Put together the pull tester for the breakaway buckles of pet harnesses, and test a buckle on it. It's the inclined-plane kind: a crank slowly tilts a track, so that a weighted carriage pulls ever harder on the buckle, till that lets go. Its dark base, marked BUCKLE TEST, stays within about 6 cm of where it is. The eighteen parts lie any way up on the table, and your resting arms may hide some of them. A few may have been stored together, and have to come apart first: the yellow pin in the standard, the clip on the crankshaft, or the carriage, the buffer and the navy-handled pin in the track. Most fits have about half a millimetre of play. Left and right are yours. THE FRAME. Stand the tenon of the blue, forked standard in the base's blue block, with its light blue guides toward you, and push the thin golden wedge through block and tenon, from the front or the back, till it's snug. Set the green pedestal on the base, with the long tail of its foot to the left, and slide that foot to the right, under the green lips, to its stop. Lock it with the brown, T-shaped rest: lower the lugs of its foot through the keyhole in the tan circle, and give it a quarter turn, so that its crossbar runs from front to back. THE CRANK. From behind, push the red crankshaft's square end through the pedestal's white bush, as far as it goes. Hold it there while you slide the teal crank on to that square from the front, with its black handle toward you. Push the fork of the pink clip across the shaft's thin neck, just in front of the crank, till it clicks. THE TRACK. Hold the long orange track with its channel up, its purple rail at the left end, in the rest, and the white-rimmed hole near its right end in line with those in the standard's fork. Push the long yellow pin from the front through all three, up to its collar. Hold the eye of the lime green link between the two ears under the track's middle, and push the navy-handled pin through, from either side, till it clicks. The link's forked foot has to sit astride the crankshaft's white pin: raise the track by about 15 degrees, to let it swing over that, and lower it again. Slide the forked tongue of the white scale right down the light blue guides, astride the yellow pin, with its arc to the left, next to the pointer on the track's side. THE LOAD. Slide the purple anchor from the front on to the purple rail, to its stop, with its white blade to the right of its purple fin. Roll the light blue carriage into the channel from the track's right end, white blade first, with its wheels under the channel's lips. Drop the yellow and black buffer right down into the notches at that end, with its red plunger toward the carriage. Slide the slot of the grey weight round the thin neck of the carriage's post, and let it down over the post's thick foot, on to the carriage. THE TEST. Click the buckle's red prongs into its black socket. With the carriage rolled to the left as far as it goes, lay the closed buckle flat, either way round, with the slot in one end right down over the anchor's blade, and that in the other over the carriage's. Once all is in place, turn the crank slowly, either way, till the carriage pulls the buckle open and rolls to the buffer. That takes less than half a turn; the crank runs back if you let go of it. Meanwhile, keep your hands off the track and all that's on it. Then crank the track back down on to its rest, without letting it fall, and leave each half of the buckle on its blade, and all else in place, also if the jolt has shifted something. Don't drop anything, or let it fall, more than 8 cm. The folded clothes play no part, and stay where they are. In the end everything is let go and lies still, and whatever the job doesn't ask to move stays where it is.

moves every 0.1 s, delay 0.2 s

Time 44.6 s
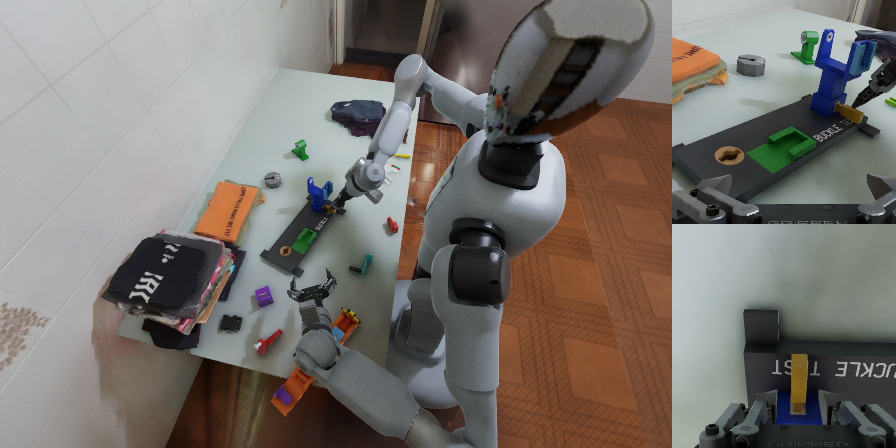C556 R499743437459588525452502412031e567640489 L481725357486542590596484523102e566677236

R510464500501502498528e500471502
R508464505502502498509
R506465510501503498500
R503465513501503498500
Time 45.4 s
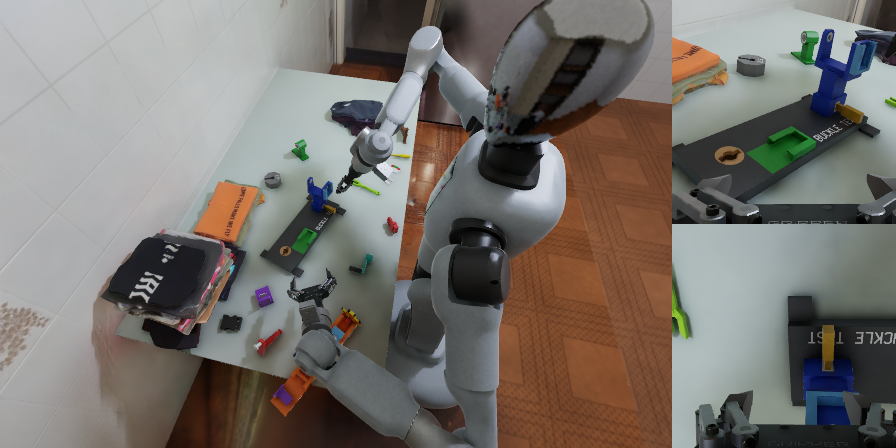C556 R507717441469591529447508416069e573621492 L481725357486542590596484523102e566677236

R488477531502504499500
R486479531501504500500e512474498
R485482532501504500500e511472497
R484482535502503500500
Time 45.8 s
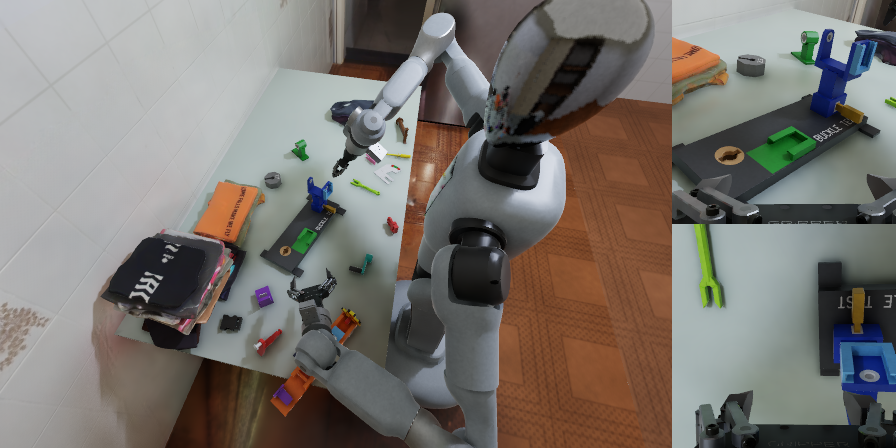C556 R504708451473591531444512418069e578613493 L481725357486542590596484523102e566677236

R484487534501503499500
R484489535501504500500
R483491535501504500500e503486497
R482493534500504500500e501485496
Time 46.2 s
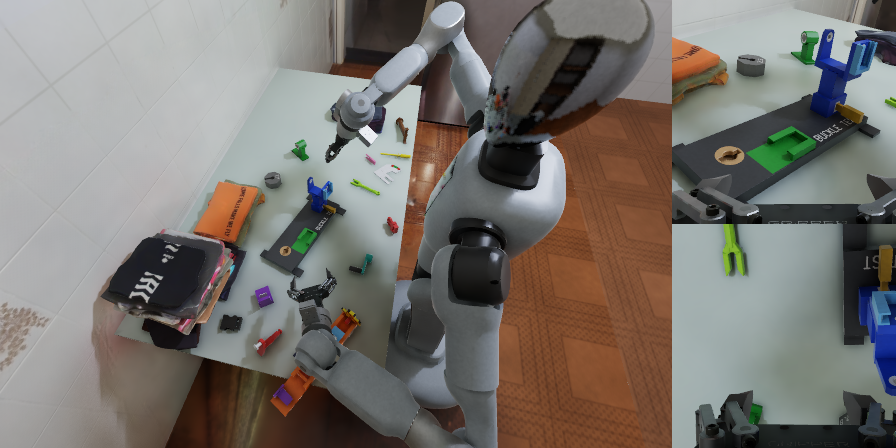C556 R498702464475591534442514420069e582607492 L481725357486542590596484523102e566677236

R481493536501504500500
R482496535501503501500
R481499534501503501500
R482502534500504501500
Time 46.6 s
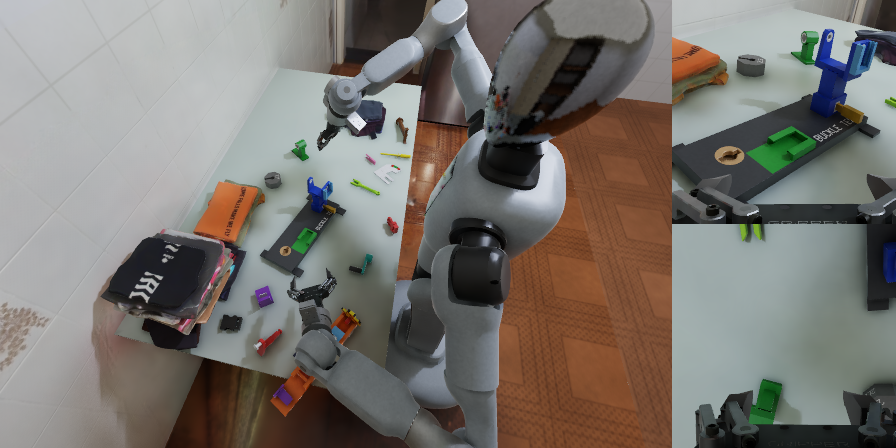C556 R491699476476591535439514422069e582603492 L481725357486542590596484523102e566677236

R482505534500504501500
R482506534501503501500e492500498
R483508533501503501500e490502498
R483509534501503501500
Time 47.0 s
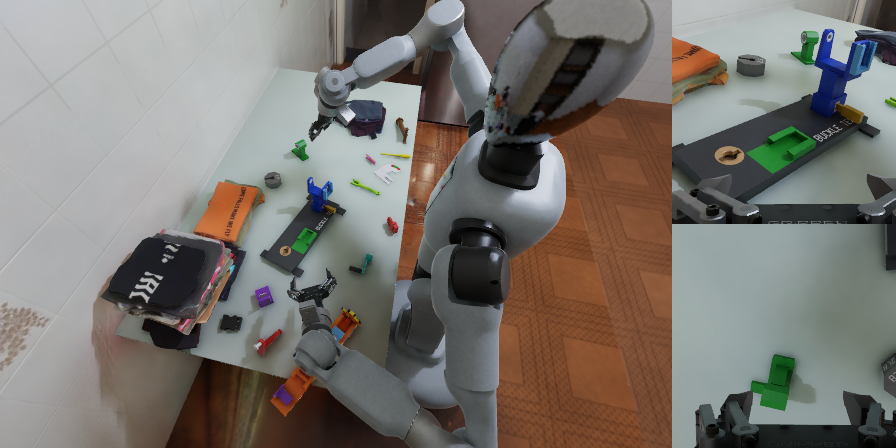C556 R483700489476590536436513425069e580605491 L481725357486542590596484523102e566677236

R483512533500503502500
R484514532500504502500
R485517531500504502500
R485519530500503502500
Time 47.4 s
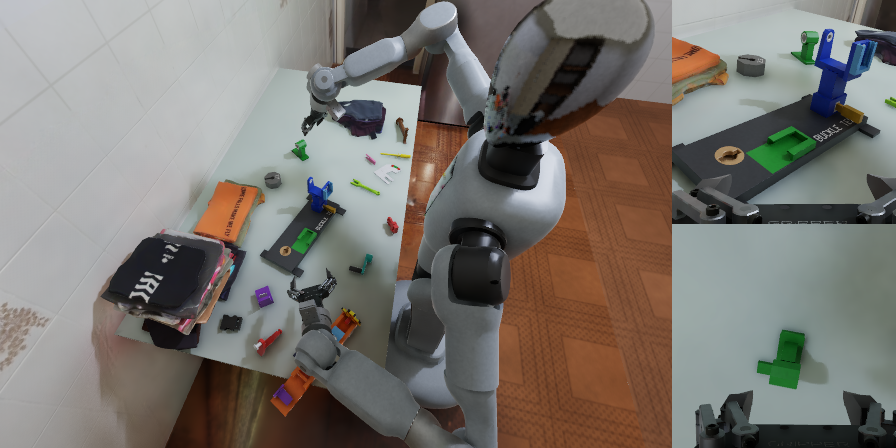C556 R476704501475590537433512427069e576607491 L481725357486542590596484523102e566677236

R487522528500504503500
R488524527500504504500
R494516517e496515501
R496516514500502502500e497515502
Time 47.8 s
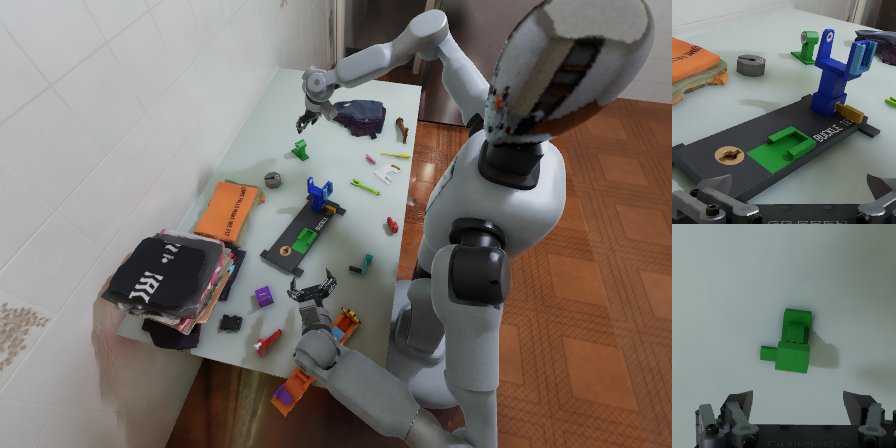C556 R469711511473589537429508430069e572611490 L481725357486542590596484523102e566677236

R493517511499503503500
R495519513499503502500
R496510507
R497508505500502502500
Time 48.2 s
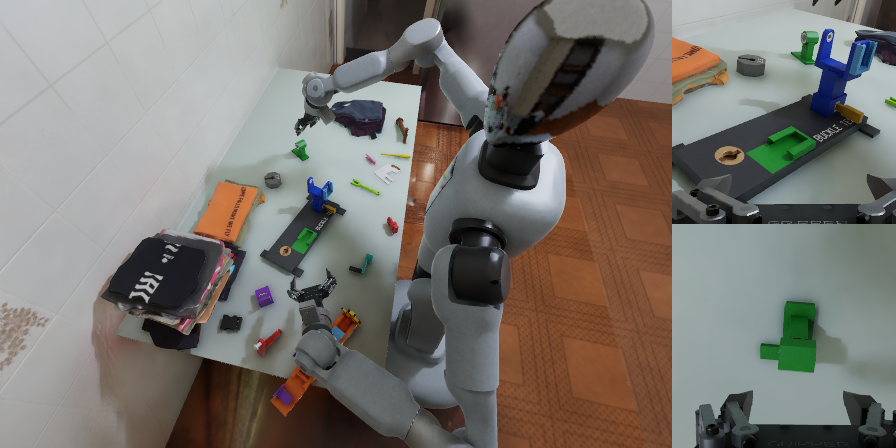C556 R467719516471588537427505432069e571617491 L481725357486542590596484523102e566677236

R497510503500502503500
R499512502500502503500
R500509503
R500508502499501502500
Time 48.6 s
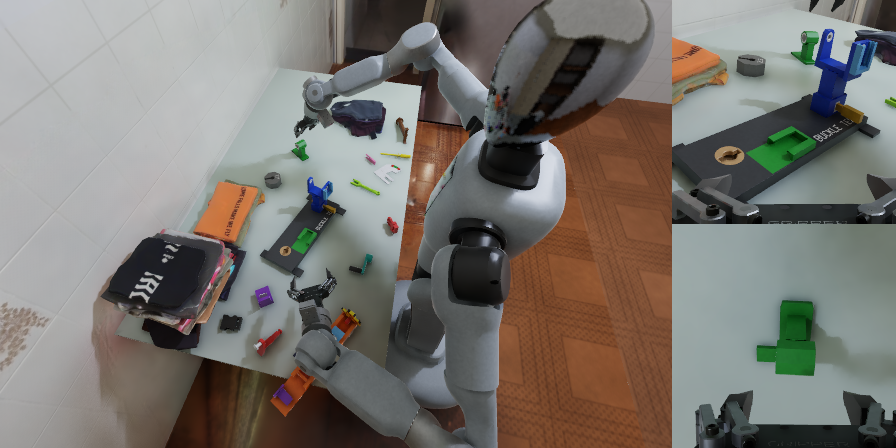C556 R466723518469587538425503434069e569619490 L481725357486542590596484523102e566677236

R499507502
R500508504500501502500
R499507504
R500505502
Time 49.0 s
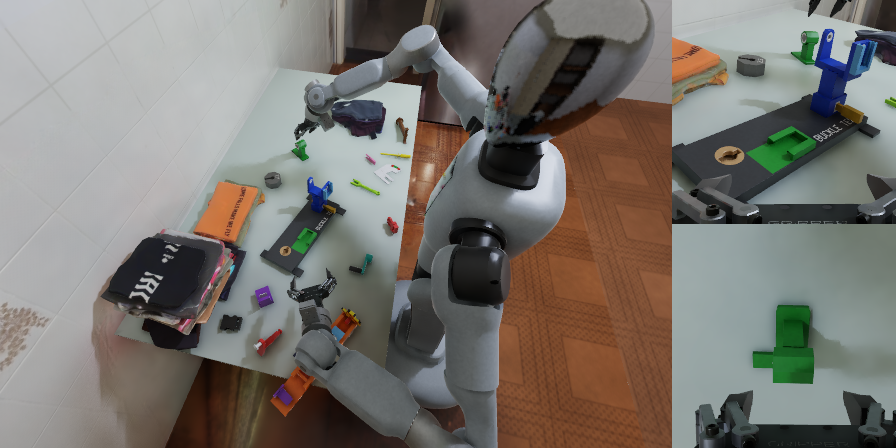C556 R465726518468587537425500434069e570621491 L481725357486542590596484523102e566677236

R500501502
R500499502
R500499502
R500499502
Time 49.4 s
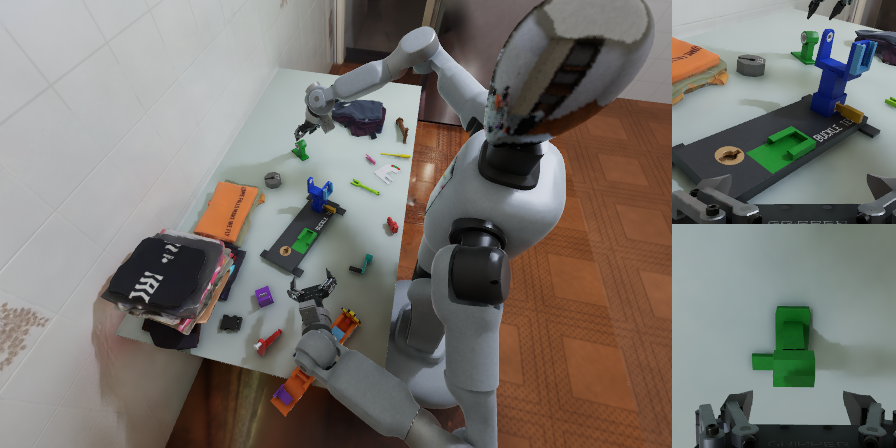C556 R465727518467587537424499435069e569622491 L481725357486542590596484523102e566677236

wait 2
R496509505500501501494
R492518510500502501494
R493524511
R494521510
R496515508
R497513506
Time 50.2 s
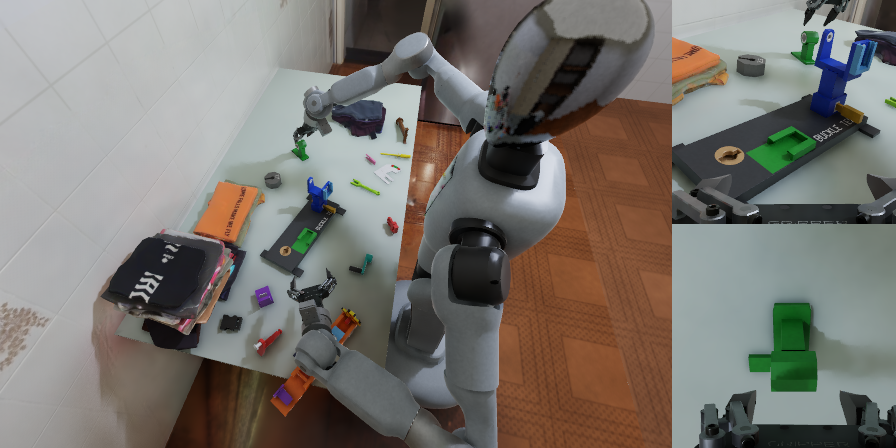C556 R462734521466586538423498436064e566626489 L481725357486542590596484523102e566677236

R497512505
R498511504
R499509504
R499508503
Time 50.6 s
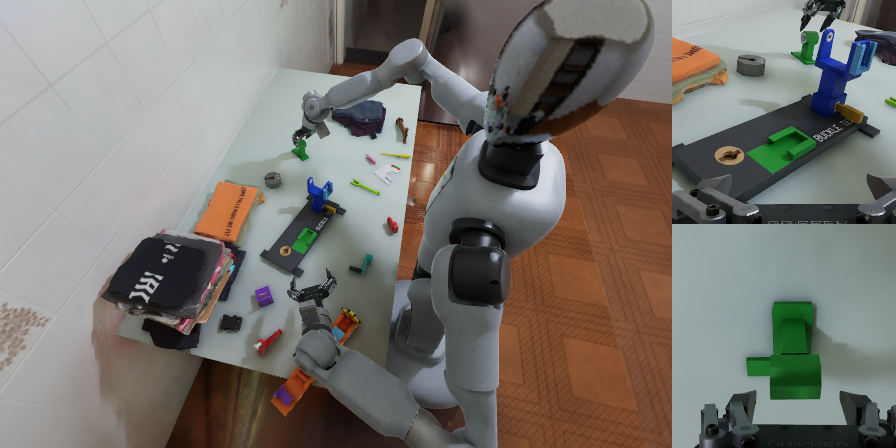C556 R460738524467586538423498436064e563629488 L481725357486542590596484523102e566677236

R499508503
R499507503
R499507503
R500505502500500499460
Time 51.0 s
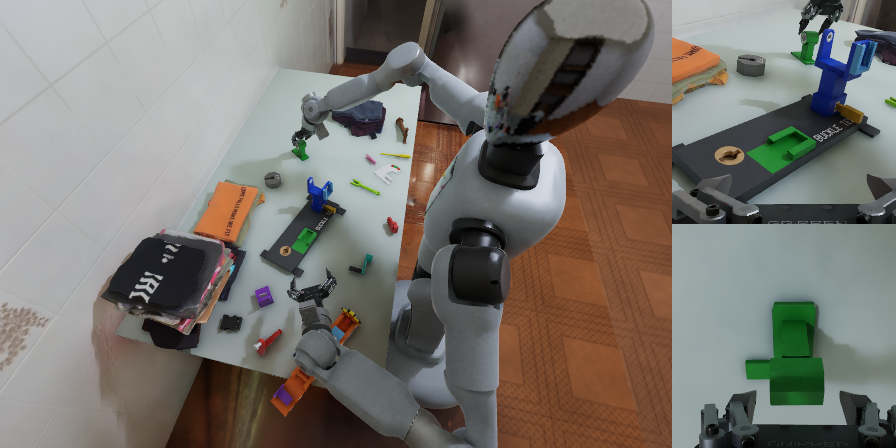C556 R460741525467586538423498436064e561630487 L481725357486542590596484523102e566677236

R501503500500500499460
R500501500500500500460
R501501499500500500460
R501501499500500500460
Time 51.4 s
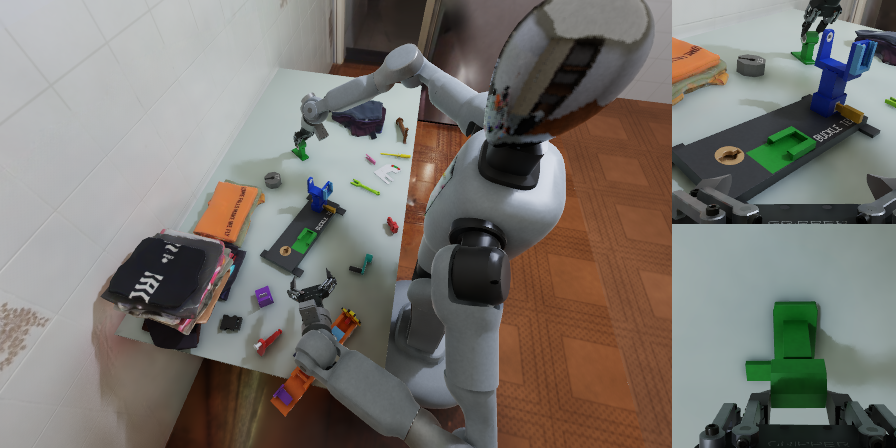C556 R459742525467586538423499436040e560631486 L481725357486542590596484523102e566677236

R501501499500500499460
hold
hold
hold
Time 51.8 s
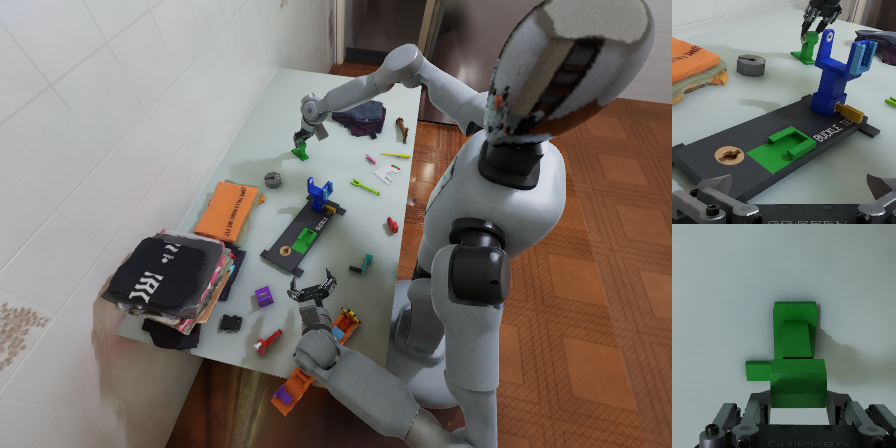C556 R459742525467586538423499436040e560631486 L481725357486542590596484523102e566677236

hold
R501487500
R500472500
R489467499501494503490
R480471497502488506490
R480480487503484506490
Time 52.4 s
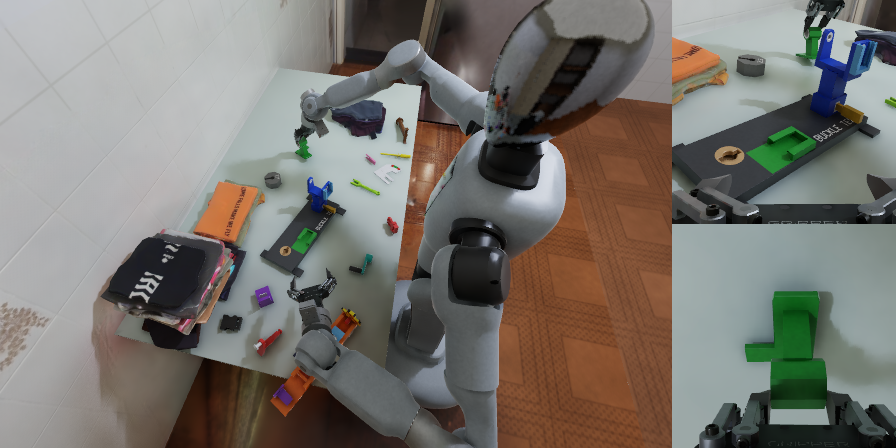C556 R460736525467587538424500435040e562628487 L481725357486542590596484523102e566677236

R481484480503482505490
R482488470502482504490
R485489468501484504490
R487491465501485503490e508499504
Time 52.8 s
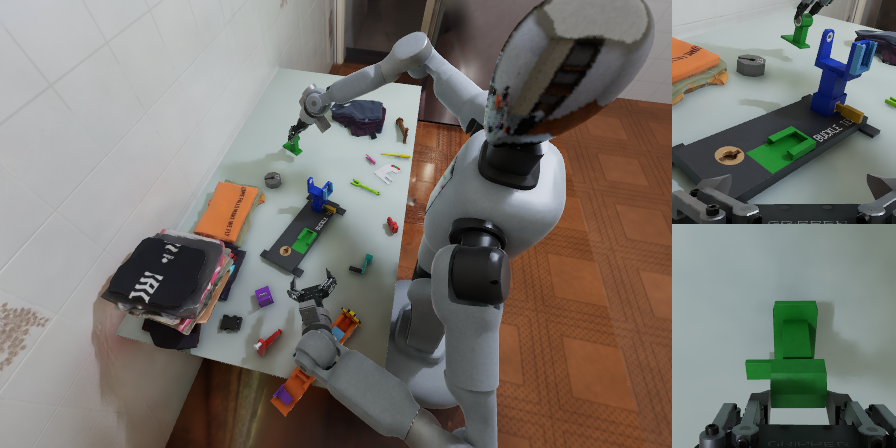C556 R452729519453582532441498419040e566624489 L481725357486542590596484523102e566677236

R488491465501486503490e507500503
R489492462500488503490
R491493463501488503490
R491491462501488503490
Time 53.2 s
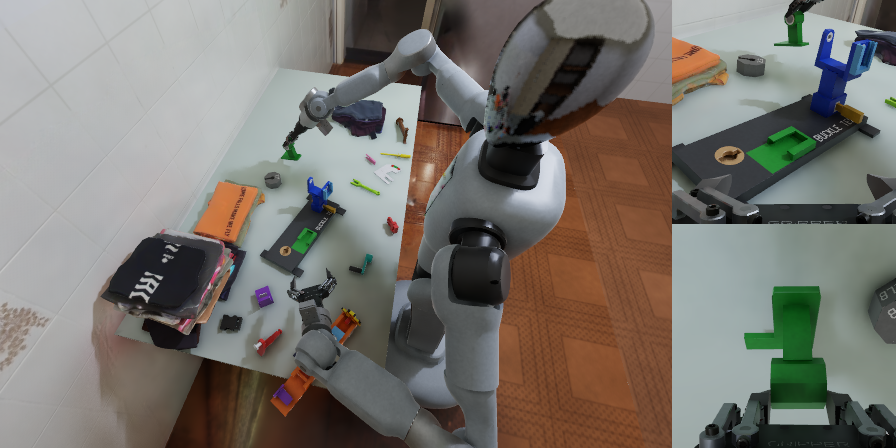C556 R448727506445580523459498409040e568623490 L481725357486542590596484523102e566677236

R494493463500489502490
R494493463500489502490
R494493463501489502490
R494494462501490502490
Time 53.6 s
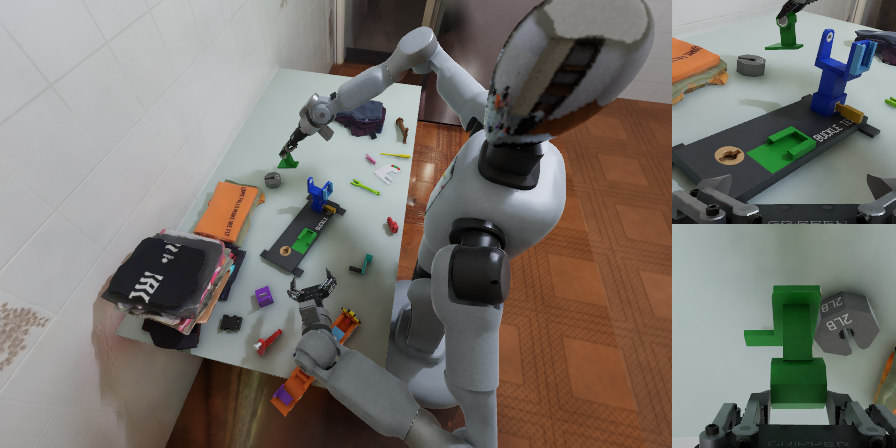C556 R446725491440579514474498403040e568621490 L481725357486542590596484523102e566677236

R494494460500490502490e499503500
R495494460500489501490e500504500
R497495461500490501490
R497495462500490501490
